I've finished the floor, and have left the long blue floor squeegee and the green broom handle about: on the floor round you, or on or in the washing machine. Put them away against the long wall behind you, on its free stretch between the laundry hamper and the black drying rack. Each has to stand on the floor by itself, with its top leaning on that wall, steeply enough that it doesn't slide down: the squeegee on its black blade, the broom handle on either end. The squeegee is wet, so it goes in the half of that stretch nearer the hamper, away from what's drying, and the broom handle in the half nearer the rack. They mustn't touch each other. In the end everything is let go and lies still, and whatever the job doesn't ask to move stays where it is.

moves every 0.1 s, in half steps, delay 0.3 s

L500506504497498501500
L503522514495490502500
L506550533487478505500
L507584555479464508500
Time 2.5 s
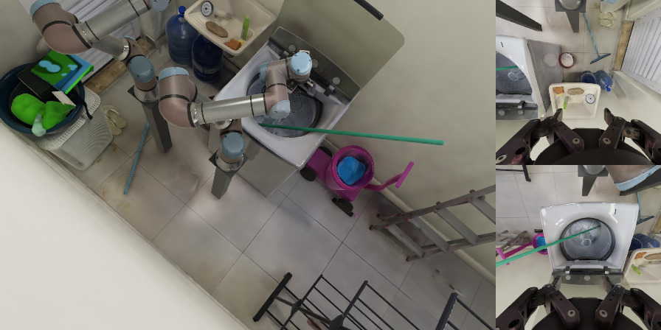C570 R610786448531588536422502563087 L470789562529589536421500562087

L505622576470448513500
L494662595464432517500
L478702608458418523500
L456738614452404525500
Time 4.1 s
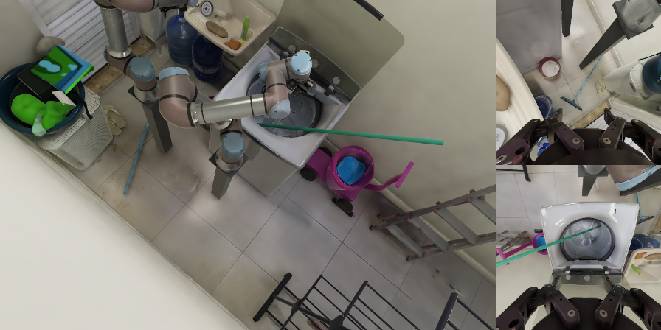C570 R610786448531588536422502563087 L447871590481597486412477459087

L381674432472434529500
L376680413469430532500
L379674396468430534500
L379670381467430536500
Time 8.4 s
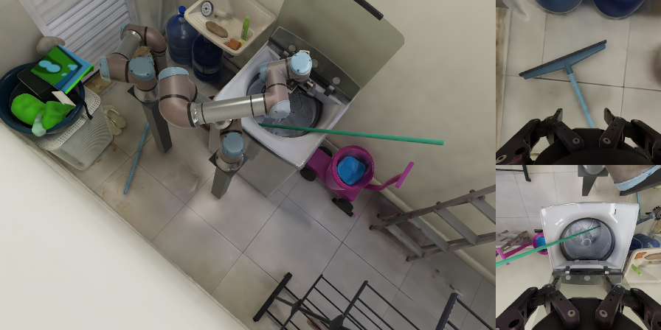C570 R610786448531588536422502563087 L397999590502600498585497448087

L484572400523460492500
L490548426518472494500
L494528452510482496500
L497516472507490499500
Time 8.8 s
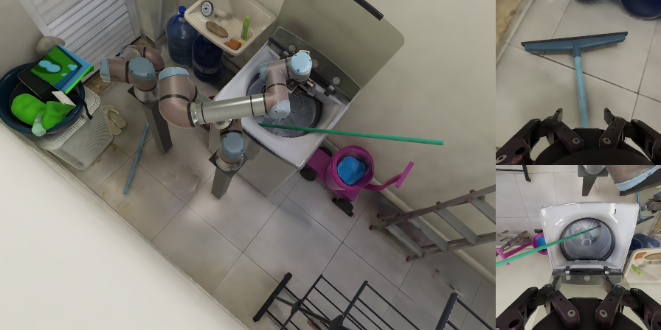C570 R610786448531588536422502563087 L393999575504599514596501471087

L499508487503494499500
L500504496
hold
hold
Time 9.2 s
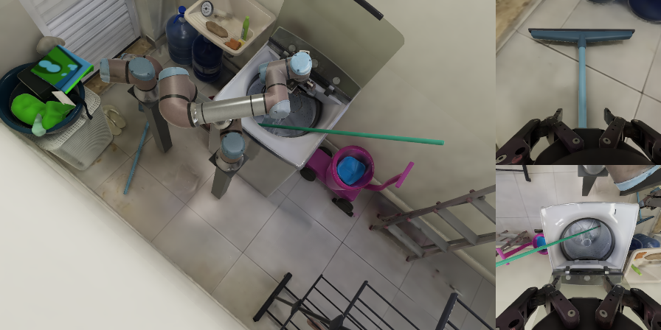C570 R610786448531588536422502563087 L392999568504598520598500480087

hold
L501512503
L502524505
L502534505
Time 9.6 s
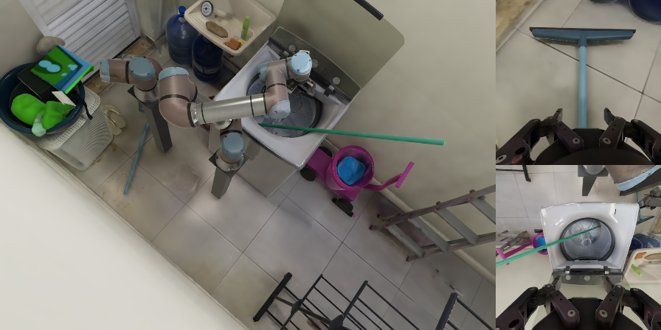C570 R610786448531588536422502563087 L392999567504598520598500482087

L503542508
L503544508
L503544508
L505544509502502501500
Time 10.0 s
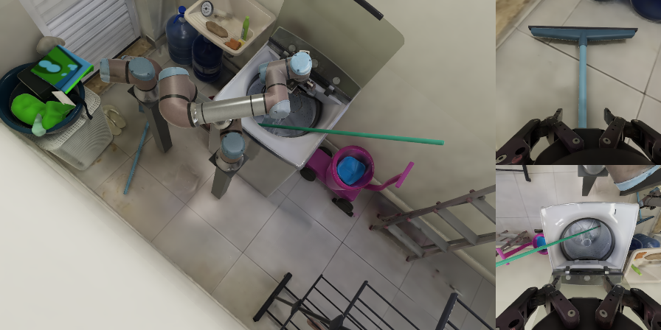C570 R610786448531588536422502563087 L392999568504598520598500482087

L505546509
L505546509
L505548509
L504548510
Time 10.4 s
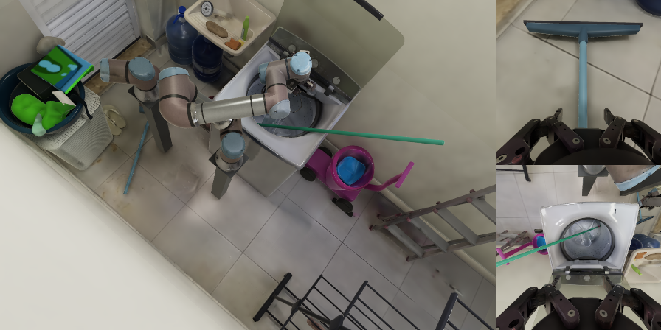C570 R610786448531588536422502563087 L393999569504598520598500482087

L503544508
L503532508500500500460
L502520505500500500460
L501512503500500500460
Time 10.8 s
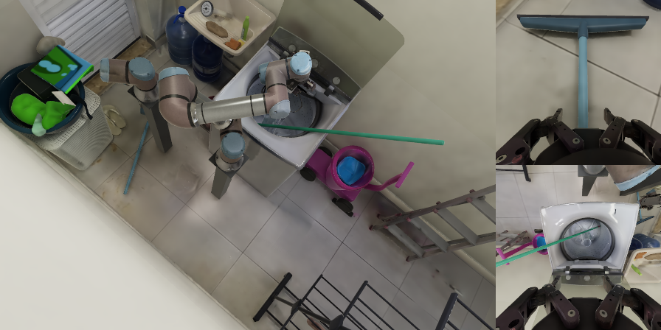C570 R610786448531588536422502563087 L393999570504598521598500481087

L502506501
L500502500500502500460
L500502500500502500460
L500500500500502500460
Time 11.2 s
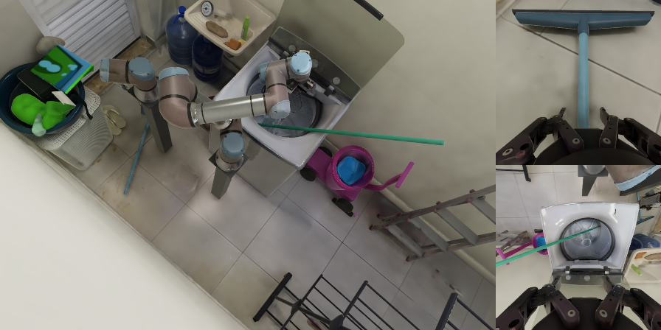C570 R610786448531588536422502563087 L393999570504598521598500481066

L500500500500502500460
L500500500500500500464
L500498500500500500476
L500498500500500500476
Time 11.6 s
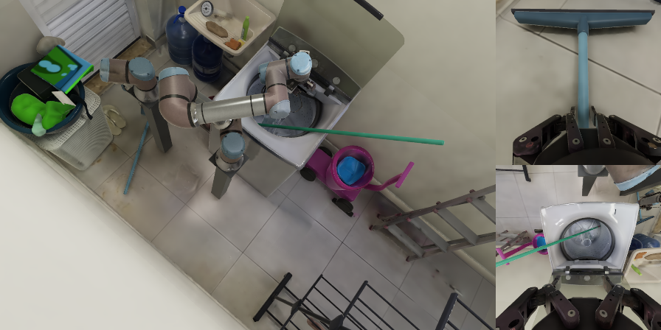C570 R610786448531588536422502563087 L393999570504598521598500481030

L500498500500500500476
hold
hold
hold
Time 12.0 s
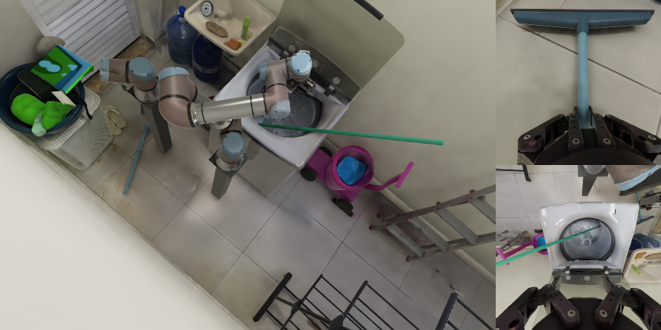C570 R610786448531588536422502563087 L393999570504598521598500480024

hold
L501488503
L499476502
L500466500
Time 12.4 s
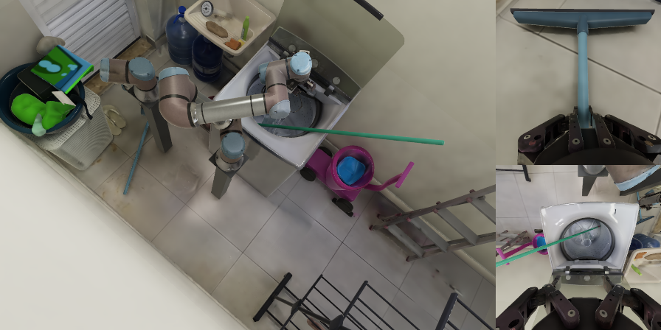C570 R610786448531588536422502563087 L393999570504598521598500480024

L500458500
L500454500
L501452498
L501450498
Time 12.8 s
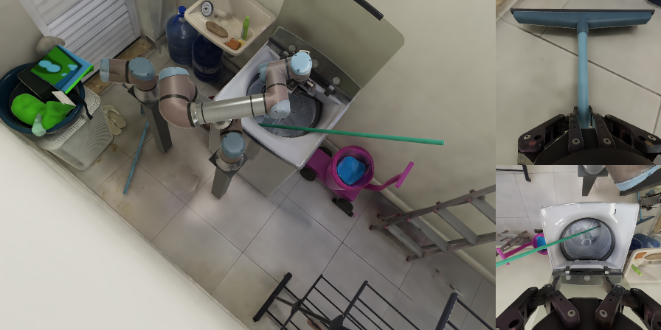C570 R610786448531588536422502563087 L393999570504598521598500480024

L501450498
L501450498
L500450500
L500462500
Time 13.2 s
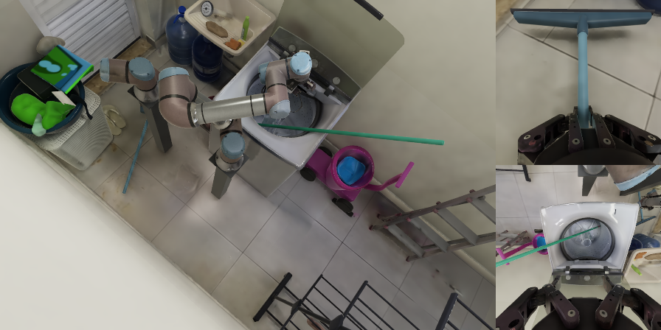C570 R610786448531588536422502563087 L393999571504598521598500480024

L500474500
L501486498
L501494498
hold
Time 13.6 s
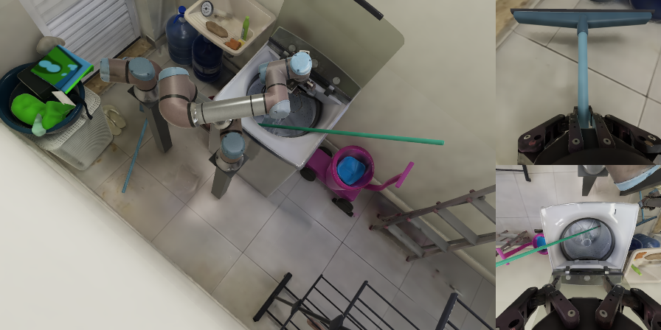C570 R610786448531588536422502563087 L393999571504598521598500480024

hold
hold
hold
hold
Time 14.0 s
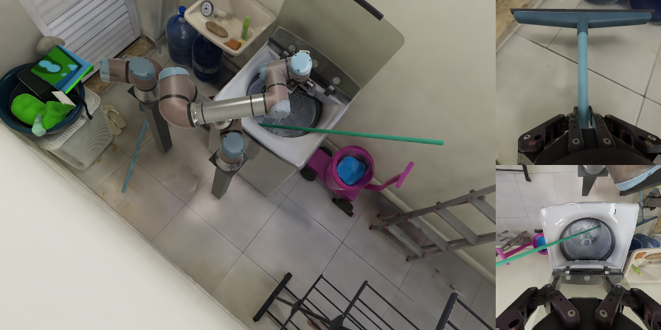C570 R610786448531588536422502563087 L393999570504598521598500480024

hold
L500504496
L500502496
hold
hold
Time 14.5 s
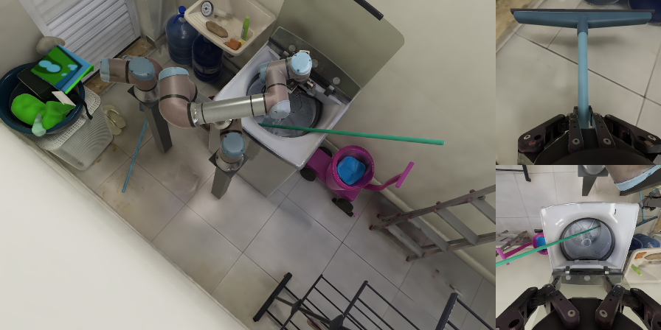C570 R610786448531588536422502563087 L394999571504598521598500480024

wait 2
L498496504498500499490
L498486514494500498490
L497470532486500496490
L496448550478500495490
L495420563469500496490
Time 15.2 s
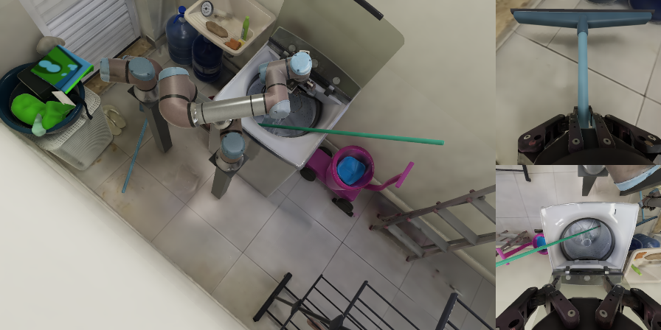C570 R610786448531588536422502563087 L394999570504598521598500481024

L493388567461498494490
L490352563454498491490
L489312552446498490490
L487274531443498486490
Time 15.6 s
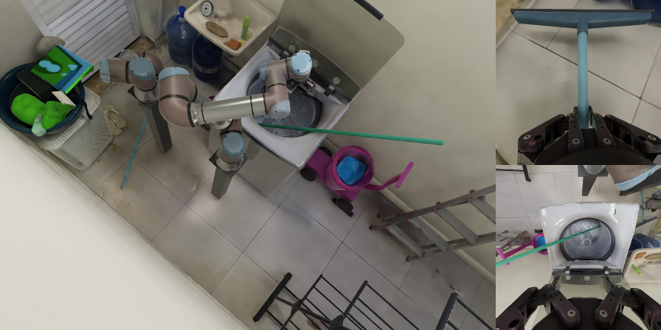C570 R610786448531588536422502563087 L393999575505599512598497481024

L487238505439496485490
L489288495453496489490
L491266470453496487490
L494248447452496486490
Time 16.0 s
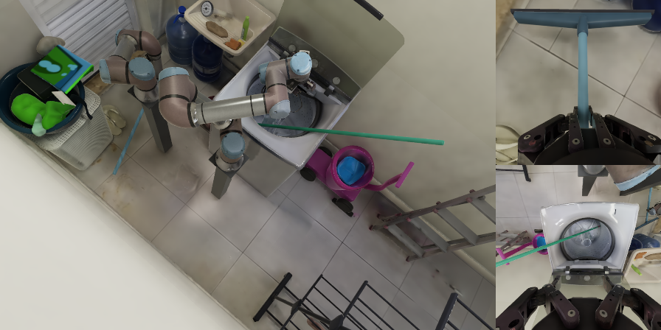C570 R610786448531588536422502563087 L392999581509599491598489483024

L496296453462496488490
L499272432460496487490
L501258411458494486490
L502306425468496489490
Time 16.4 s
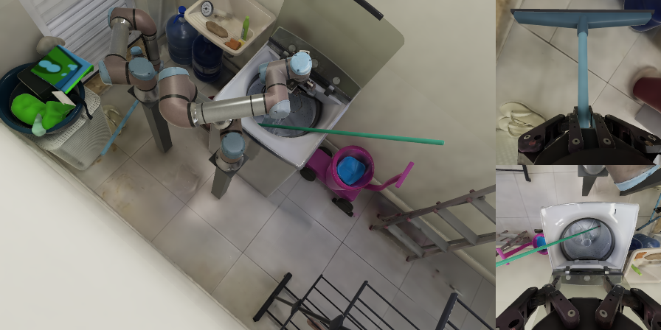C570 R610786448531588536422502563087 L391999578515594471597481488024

L503294410466496488490
L507296403466496488490
L509298397466494488490
L508318404470494489490
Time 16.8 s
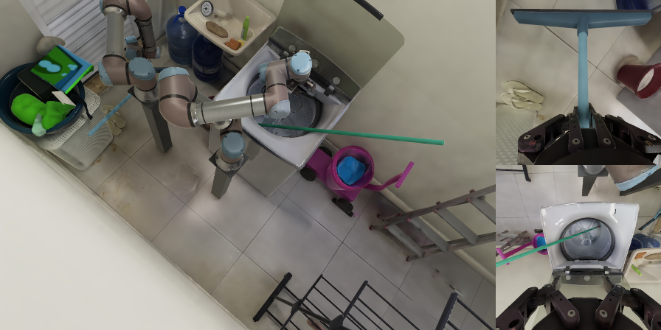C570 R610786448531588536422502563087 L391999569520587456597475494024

L509358423478496491490
L505406448485498494490
L504444469493498497490
L502470486
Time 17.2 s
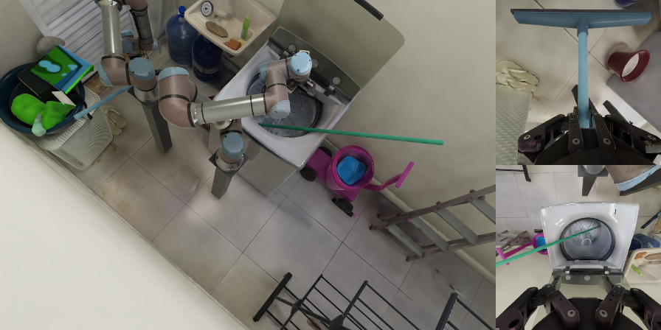C570 R610786448531588536422502563087 L392986558525579445595470500024

L501484494
L501492498
L500496500
hold
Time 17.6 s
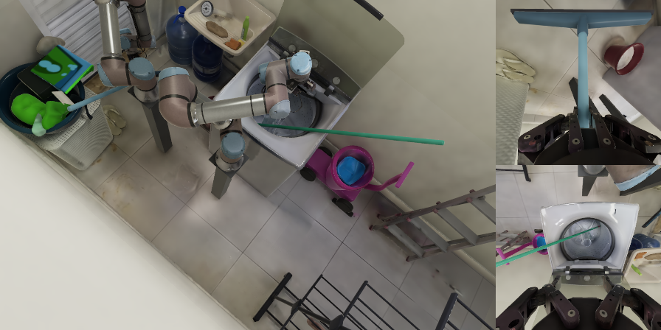C570 R610786448531588536422502563087 L392977553527576441595468502024

hold
hold
hold
L499496502
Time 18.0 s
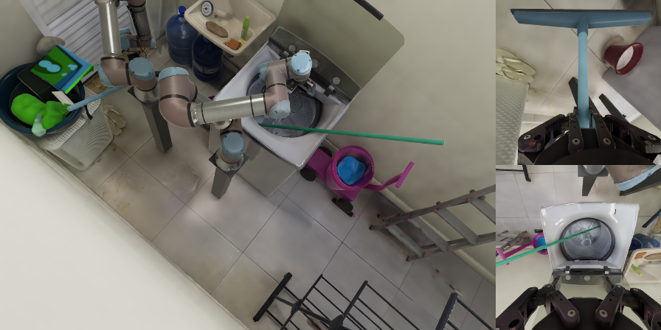C570 R610786448531588536422502563087 L392977552527576441595468502024

L496482498496500498490
L491460496493498497490
L485432489489498495490
L478404484484496491490
L473374476481494490490
L469344465478492486490
L467318455474490485490
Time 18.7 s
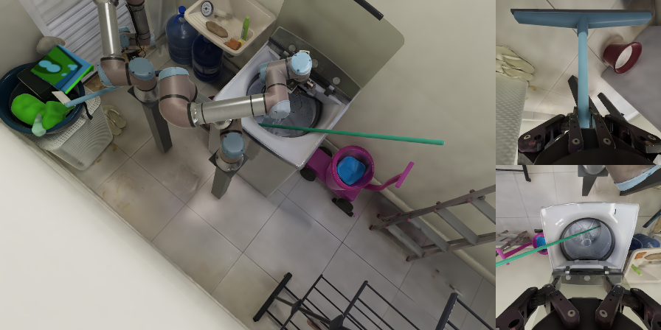C570 R610786448531588536422502563087 L391972552528574440594467504024

L467292445471488481490
L468270432470488479490
L471252420469486476490
L480306435476490481490
